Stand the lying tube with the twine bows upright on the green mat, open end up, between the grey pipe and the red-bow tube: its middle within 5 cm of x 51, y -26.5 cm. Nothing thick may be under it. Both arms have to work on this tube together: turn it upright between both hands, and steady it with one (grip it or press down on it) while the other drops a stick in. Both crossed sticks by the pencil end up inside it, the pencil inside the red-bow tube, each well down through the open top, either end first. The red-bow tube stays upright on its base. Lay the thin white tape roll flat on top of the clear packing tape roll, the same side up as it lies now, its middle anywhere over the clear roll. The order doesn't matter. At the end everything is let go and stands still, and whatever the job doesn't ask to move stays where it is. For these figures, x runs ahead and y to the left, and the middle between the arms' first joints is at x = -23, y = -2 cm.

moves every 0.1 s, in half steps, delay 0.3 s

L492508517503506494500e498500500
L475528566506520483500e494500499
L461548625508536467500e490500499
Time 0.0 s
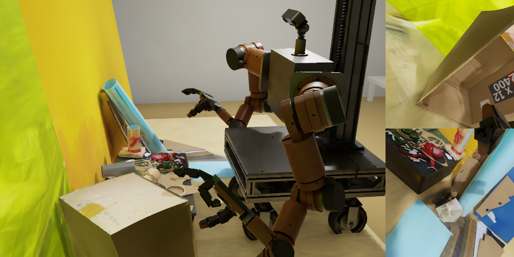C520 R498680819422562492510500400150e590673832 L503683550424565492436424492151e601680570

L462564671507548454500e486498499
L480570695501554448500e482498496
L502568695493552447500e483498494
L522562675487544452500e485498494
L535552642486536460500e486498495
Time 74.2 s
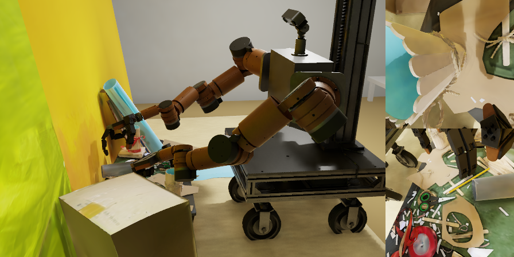C520 R415695713527583451581452465096e513644798 L467718677548588503412547504151e543646590

L500506500
L504502502
L504504498
L502506496
L502504496
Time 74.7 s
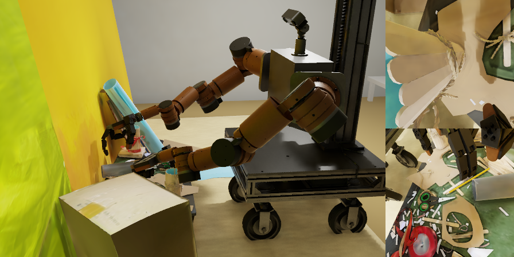C520 R415695713527583451581452465096e513644798 L467720677548588504412548504151e544646593

L504502498
L502504496
L502504496
L502504498
L502504498
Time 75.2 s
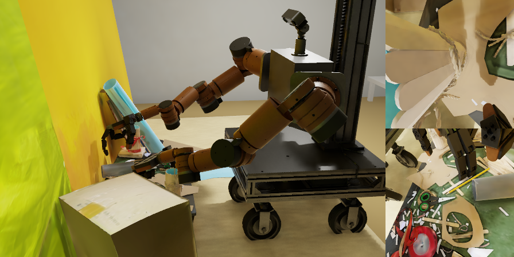C520 R415695713527583451581452465096e513644798 L468721677548588504412548504151e545647592

L504504498
L504504496
L502504496
L502504496
L502504498
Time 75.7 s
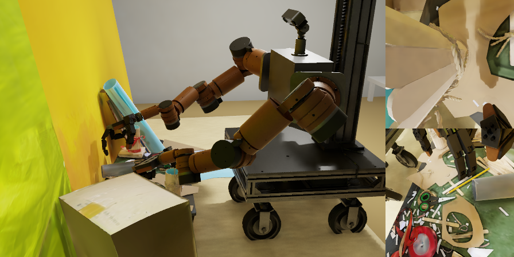C520 R415695713527583451581452465096e513644798 L468721676548588504412548504151e545648591

hold
hold
hold
hold
L500500500504500496500
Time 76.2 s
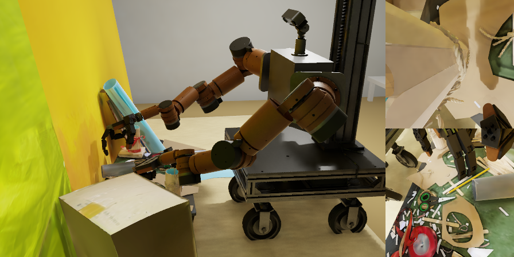C520 R415695713527583451581452465096e513644798 L469722676548588504412548504151e545649590

L500498498507500495500
L500498498507500493500
L498498498507500495500
L498496500509498495500
L500498498507500493500
L500498498507500493500
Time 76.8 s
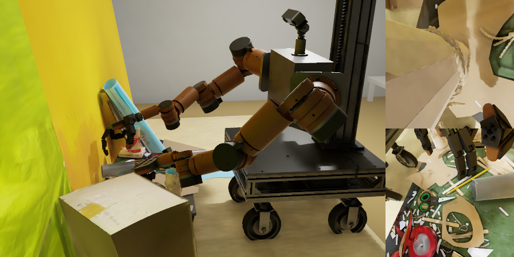C520 R415695713527583451581452465096e513644798 L469722675551586507414550506151e545649591

L498498498507500495500
hold
hold
hold
hold
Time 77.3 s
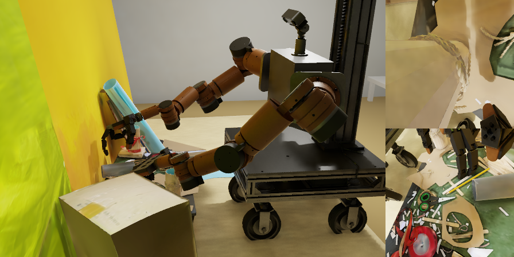C520 R415695713527583451581452465096e513644798 L468721675555583512417554509151e545648593

L498492504
L495486506
L493484505
L495484508
L501488508
L505490509
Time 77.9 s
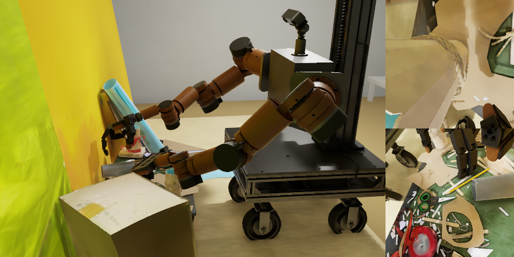C520 R415695713527583451581452465096e513644798 L468719676556582513417555509151e544647593

L503498506
L502504504
L504506504
L504508500
L504508498
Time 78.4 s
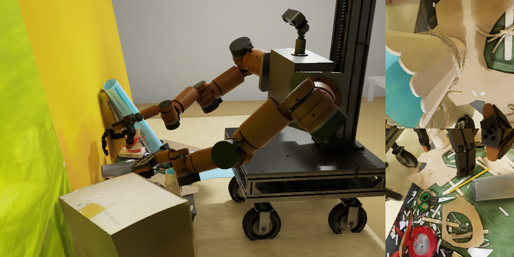C520 R415695713527583451581452465096e513644798 L468717678555583512417554509151e544646592

L502508498
L500504496502498500500
L499500492
L497502488
L495502489498498500500
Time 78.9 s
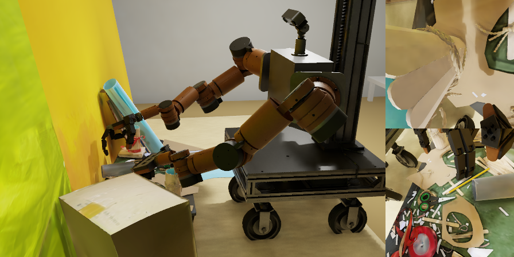C520 R415695713527583451581452465096e513644798 L469719678555582513417554509151e545647593

L497500490
L497500490
L497502490500498500500
L497500492
L497502492
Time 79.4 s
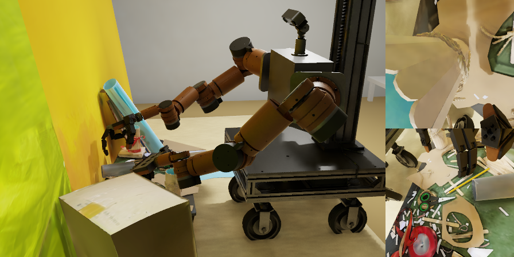C520 R415695713527583451581452465096e513644798 L468719675555582514417555508151e545649590

L497500494
L498500496
L498502496500498500500
L499502494
L498500496
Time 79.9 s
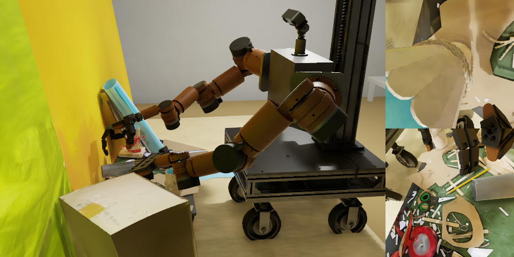C520 R415695713527583451581452465096e513644798 L467719673555582515417555507151e544649588

L498500496
L498500496
L498500496500498500500
L498500496
L499502494
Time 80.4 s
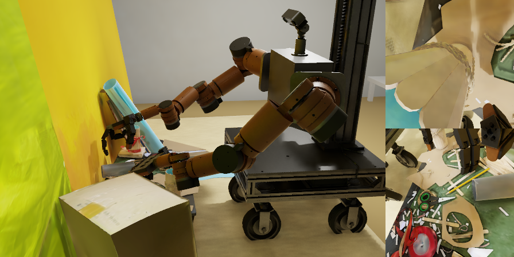C520 R415695713527583451581452465096e513644798 L467719672555582515417555506151e544650587

L499502494
L499500494
L498500496
hold
hold
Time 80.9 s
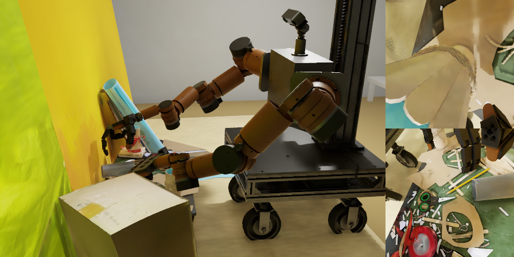C520 R415695713527583451581452465096e513644798 L467719671555582516417555506151e544650586

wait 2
R510500499507498507493 L498494500
R518502500515498512493 L498486502
R524504500519498512489 L498480500500498500500
R528504499521496514489 L498478498
R524504497517496512500 L498484496
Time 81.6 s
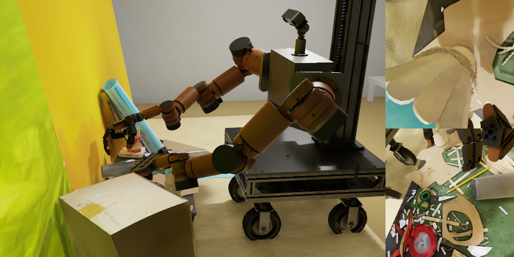C520 R417695713524586454582457463089e513644798 L466718671555582516417555506151e544650584

R522504498517496512489 L501482492500498496500
R526502499521496514489 L505476488503496492500
R524504499517496512500 L501480486502498496500
R524504497517496512489 L503482486502498496500
R526504499521496514488 L507480487505498492500
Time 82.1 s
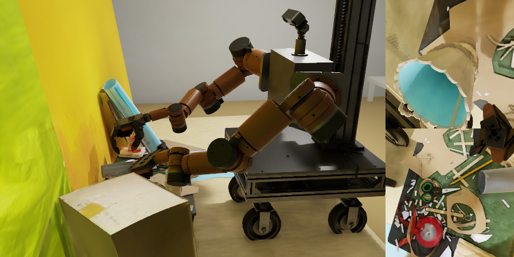C520 R423696713514595472588475459067e515646799 L467712671558579519419558504151e540647577

R524504499517496512500e517516492 L503482486503498494500
R524506499517496512490e519518490 L501492494
R526510499519498512490
R524510499517498512500
R522512498515496512491
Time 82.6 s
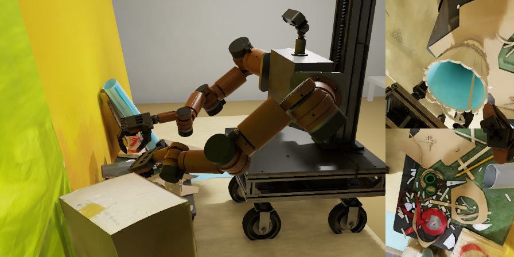C520 R429697713503599490591493460050e518649797 L468707668561575523422562505151e537645570

R522516498517496512490
R522518498517498512500 Le507512507
R518514498511498507500 Le509514509
R514518499508498505495
R514524499509498507495
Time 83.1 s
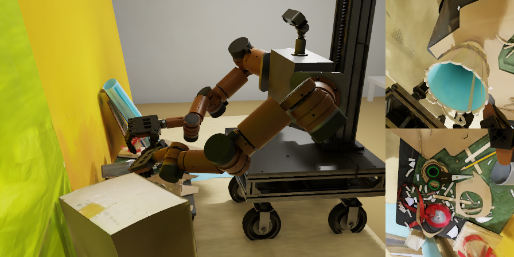C520 R435700713491599506592511462035e522652794 L468707667561576523422562504151e537645569

R514526499509498507500
R514524499510498505500
R512524501510498505500
R512522499508498505500 Le511516511
R510514499506500503500 Le513516513
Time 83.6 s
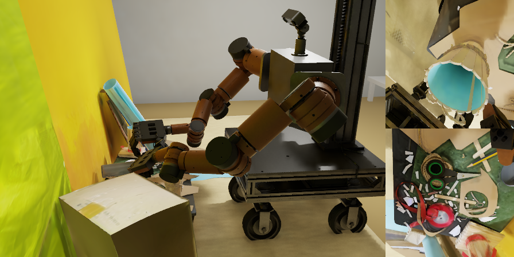C520 R439706713485598515592520465030e525654791 L468707667561576523422562504150e538646570

R506514499504500502500
R506518501
R506518501504498502500
R506516499
R506514499504500502500 Le512516515
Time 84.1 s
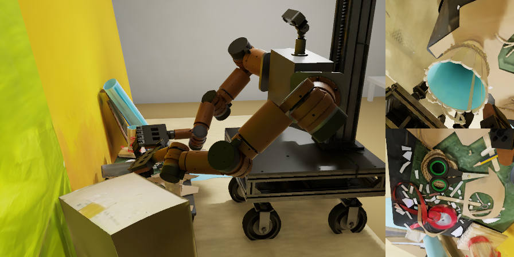C520 R442711713481596520591525467030e529656788 L469707668561576523422562505150e540648571

R504512500 Le514518518
R504510500
R504510500502500502500
R504510498
R504508498502498502500e497496494 Le514516518
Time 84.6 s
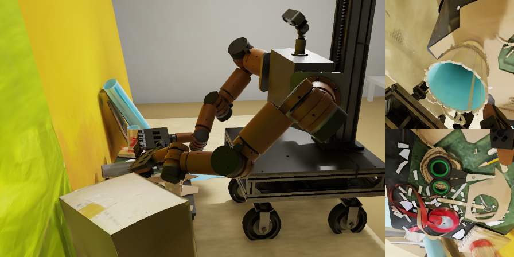C520 R443714713479595522591527468030e531657786 L468707668561576523422562505150e541650573

R502508500e494494495 Le516516520
R500506500
R502506500502500500500
R502506500
R502504500 Le514514522
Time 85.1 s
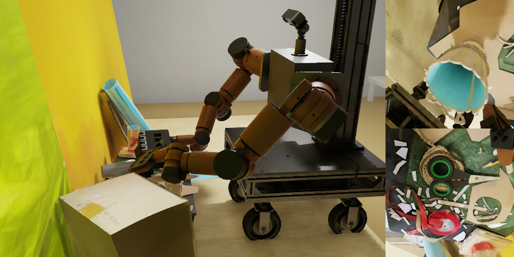C520 R444717713478595523591529469030e532657784 L468707668561576523422562505150e543652575

R502504500502500502500 Le516514524
R502504500
R502504498
R502506500
R502506500
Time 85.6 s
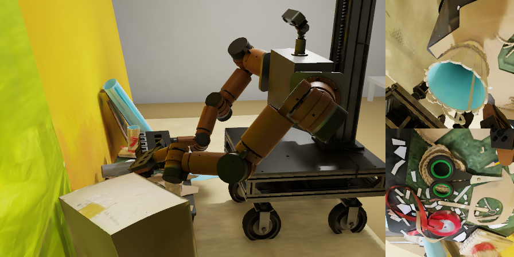C520 R444718713477594524590530470030e533657783 L468707668561576523422562505150e545654577

R502504500502500500500 Le514510524
R502504500 Le515510526
R502504500
R502504500e494494495
Re492494495
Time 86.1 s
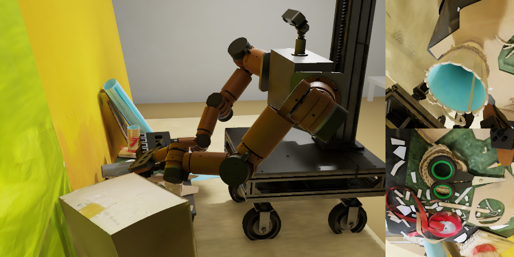C520 R444719713477594525590530470030e534657782 L468707667561576523422562504150e546655579

hold
Le507504515
Le507504513
hold
hold
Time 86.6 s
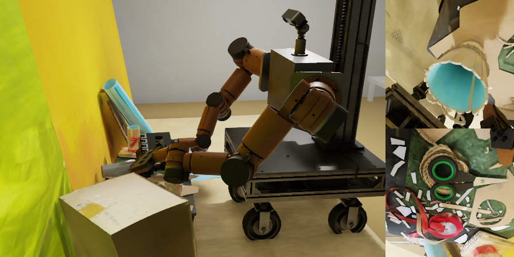C520 R445720713477594525590531470030e534657782 L468707667561576523422562504150e547655580

hold
hold
hold
hold
hold
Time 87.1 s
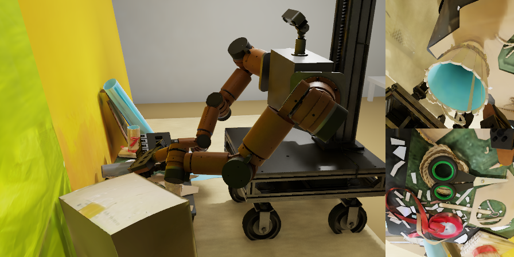C520 R445720713477594525590530470030e534657782 L468707667561576523422562504150e547656581

R500504500
R500506500
R500504500
R500504500
R500504500
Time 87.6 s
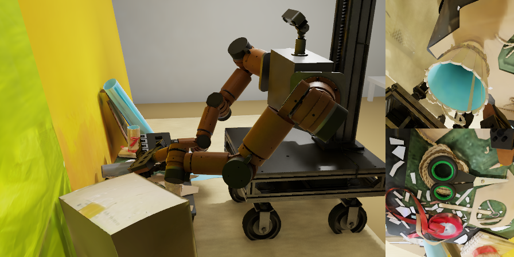C520 R445720713477594525590530470030e534657781 L468707667561576523422562504150e547656582

R502504500
R502506500
R500504500
R500502500
R500504500
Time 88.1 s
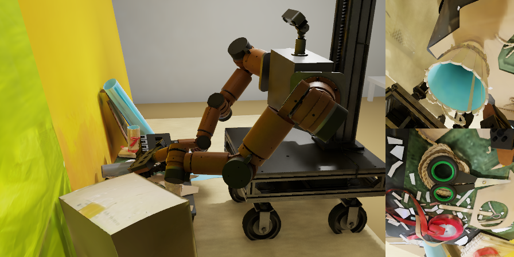C520 R445721713477594525590530470030e536657780 L468707667561576523422562504150e547656582

R500506500
R500504500e496496496
R500504500e492494497
R500502500
R500502500
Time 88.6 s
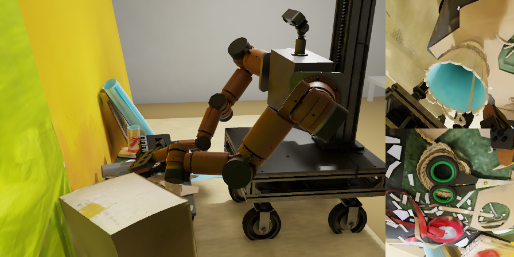C520 R445723713477594525590530470030e537658779 L468707667561576523422562504150e547656582

R500504500
R500504500
R500504500
R500504500
R500500500
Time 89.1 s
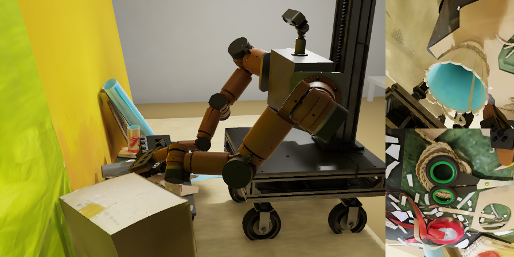C520 R445723713477594525590530470030e537657779 L468707667561576523422562504150e547656582

R500500500
hold
R502498500
hold
hold
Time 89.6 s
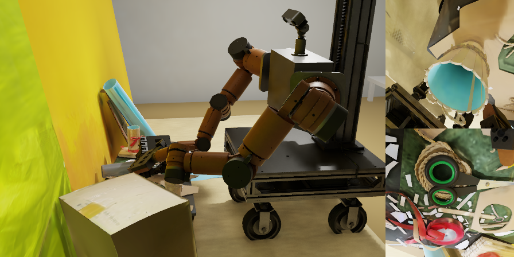C520 R445724713477594525590531470030e538658778 L468707667561576523422562504150e547656582

hold
hold
hold
hold
hold
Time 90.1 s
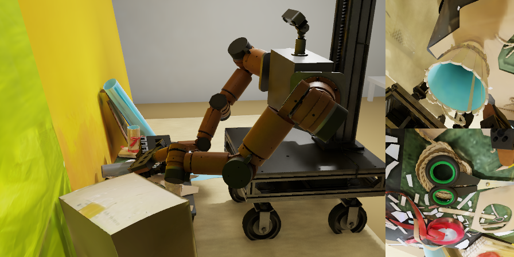C520 R445724713477594525590530470030e538658778 L468707667561576523422562504150e547656582

R500502500
R500504500
hold
hold
hold
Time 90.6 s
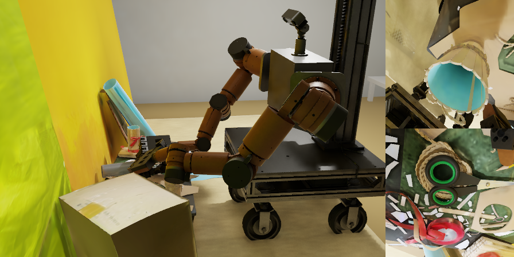C520 R445724713477594525590531470030e538658778 L468707667561576523422562504150e547656582

hold
R498500498500494500500
R498500498500490500500
R496500500500490500500
R496500500500488500500
R498502500500488500500
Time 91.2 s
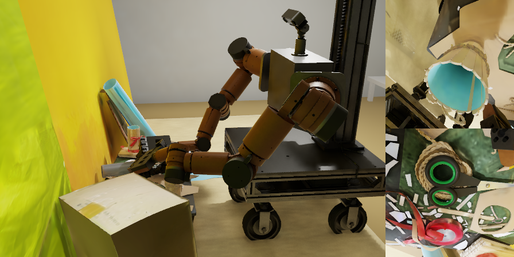C520 R445724712476594525591531473030e536657780 L468707667561576523422562504150e547656582

R496502502500488500500
R498500502500494500500
hold
hold
hold
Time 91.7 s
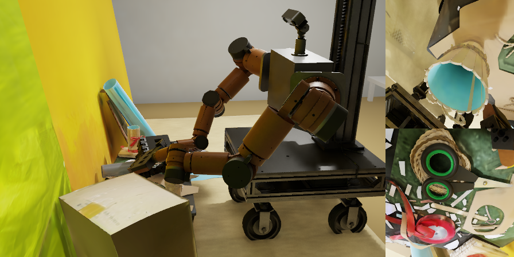C520 R445724712473594522594531483030e528656787 L468707667561576523422562504150e547656582

hold
R500502500
R500504500500498500500
R500502498500494500500
R498502498500492500500
R498500500500492500500
R498500502500492500500
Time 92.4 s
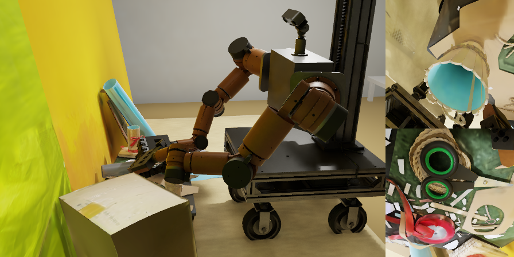C520 R444724712473594521594531484030e528655788 L468707667561576523422562504150e547656582

hold
hold
hold
hold
R500498500
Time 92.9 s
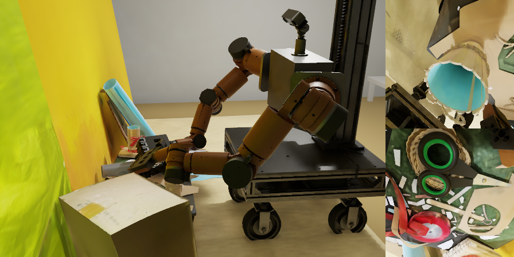C520 R444724712472594519595531489030e525654791 L468707667561576523422562504150e547656582

R500496500
R500494500
R500492500
R500480498494504495500
R500468498489508493500
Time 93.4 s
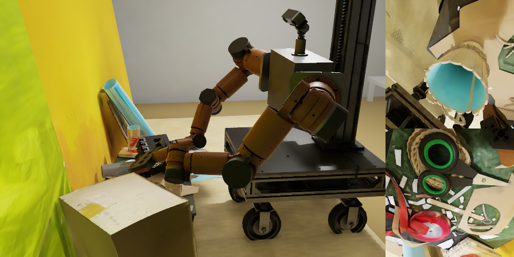C520 R444724712472594519595530489030e524654791 L468707667561576523422562504150e547656582

R499474492483514490500
R501482486479516486500
R503490486485512490500
R501496492490508495500
R503498494492506495500
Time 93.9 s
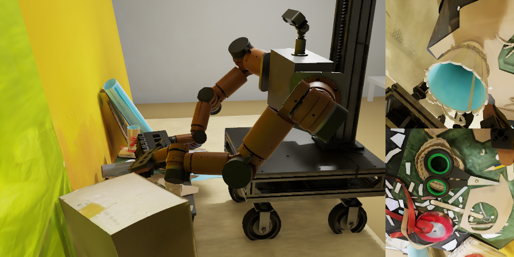C520 R444718711479597512595523479030e522653792 L468707667561576523422562504150e547656582

R503498494492504495500
R501498494494504495500
R500498496496504498500
R500498496496504498500
R500500496494504497500
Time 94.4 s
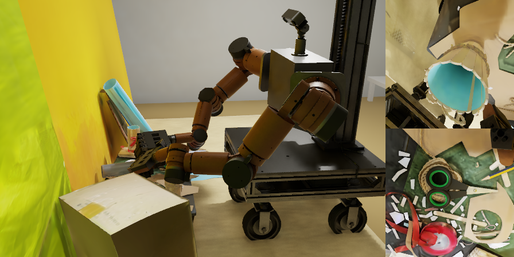C520 R445717709486599504595515471030e524653790 L468707667561576523422562504150e547656582

R501498494494504497500
R502498496496504496500
R502498496494504495500
R500498496494504497500
R500498496496504498500
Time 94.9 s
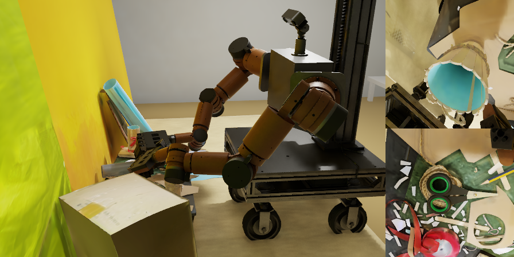C520 R445717708488599500594512467030e525653789 L468707667561576523422562504150e547656582

R501498494494502497500
R501498494494502497500
R500500498498504498500
hold
hold
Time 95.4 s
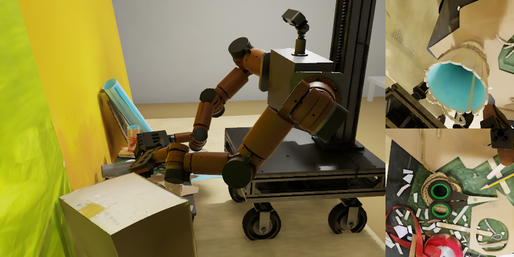C520 R445717706491599495593506464030e525653787 L468707667561576523422562504150e547656582

hold
hold
L502506500
L502510500502500498500
L502512500502500496500
L500508500
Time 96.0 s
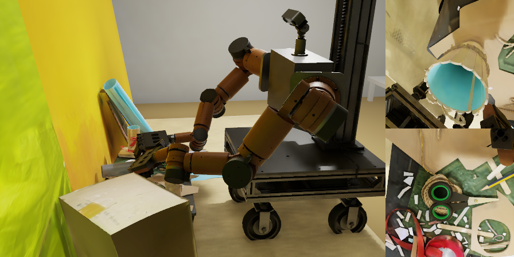C520 R445717706492600495592506462030e526653787 L468708667561576523422562504151e547656582

L500508500502500498500
L500508500
L500508502
L500508502502500498500
L500506500
